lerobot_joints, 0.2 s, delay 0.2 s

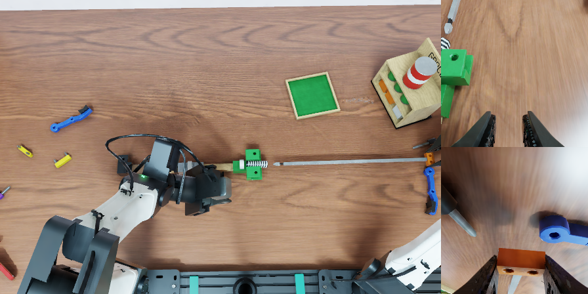R joints -41 129 96 -75 -18 36, 291 -447 43, -3 42 -90, -99 -14 -3, 32. L joints -19 86 28 -9 52 59, 199 49 68, 0 -82 -58, -100 -2 3, 18. Camera 22 31 905, 33 3 -94, 0 -100 -4
{"right_j1.pos": -40.8, "right_j2.pos": 129.2, "right_j3.pos": 95.5, "right_j4.pos": -75.5, "right_j5.pos": -17.8, "right_j6.pos": 35.9, "right_grip.pos": 34, "left_j1.pos": -18.7, "left_j2.pos": 85.5, "left_j3.pos": 27.8, "left_j4.pos": -9.2, "left_j5.pos": 52.0, "left_j6.pos": 58.7, "left_grip.pos": 19}

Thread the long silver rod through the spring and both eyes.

{"right_j1.pos": -40.0, "right_j2.pos": 128.2, "right_j3.pos": 94.4, "right_j4.pos": -75.1, "right_j5.pos": -18.1, "right_j6.pos": 36.7, "right_grip.pos": 0, "left_j1.pos": -18.7, "left_j2.pos": 85.5, "left_j3.pos": 27.8, "left_j4.pos": -9.2, "left_j5.pos": 52.0, "left_j6.pos": 58.7, "left_grip.pos": 19}
